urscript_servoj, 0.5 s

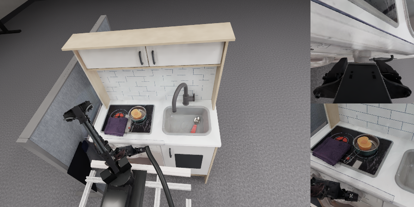R joints 43 45 72 65 -55 -20, 159 -18 -44, 53 -53 -66, -2 -78 62, 55. Camera -192 -258 764, 62 19 -76, 14 -98 -13
servoj([0.7498, 0.7925, 1.2535, 1.1363, -0.9573, -0.3530])
rq_move(4)

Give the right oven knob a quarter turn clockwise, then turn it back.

servoj([0.8704, 0.9035, 1.2126, 1.2429, -1.0306, -0.3815])
rq_move(0)
